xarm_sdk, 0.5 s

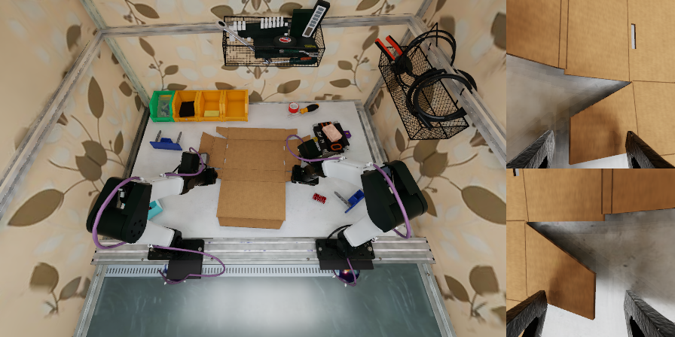R 282 -167 26, 23 21 -95, -7 -97 -23, 51. L 307 210 27, 52 -25 -82, -6 -97 25, 50. Camera -114 -4 840, 49 3 -87, 0 -100 -4
right.set_servo_cartesian([281.6, -166.6, 26.5, -166.2, -11.9, -6.8])
right.set_gripper_position(471)
left.set_servo_cartesian([307.2, 210.0, 26.6, 162.9, -30.9, 5.2])
left.set_gripper_position(459)

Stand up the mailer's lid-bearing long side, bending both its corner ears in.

right.set_servo_cartesian([292.9, -129.3, 48.5, -171.7, -14.6, -6.1])
right.set_gripper_position(461)
left.set_servo_cartesian([313.8, 177.7, 47.6, 167.3, -38.8, 4.9])
left.set_gripper_position(458)
